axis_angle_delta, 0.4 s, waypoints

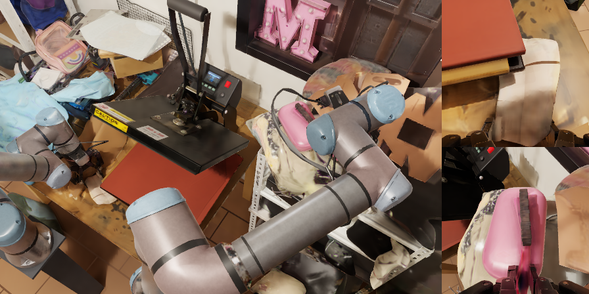R 609 -392 415, 20 33 -92, 84 -54 0, 18. L 297 280 21, -9 -34 -94, -96 27 0, 61. Camera -34 -444 1318, 45 26 -85, 50 -87 0

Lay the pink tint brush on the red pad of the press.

right position: 0.0 0.0 0.0; rotation: -0.10 -0.99 0.00 0.1; gripper: 0.0
left position: -5.2 2.0 0.1; rotation: 0.00 0.00 1.00 19.4; gripper: 5.2
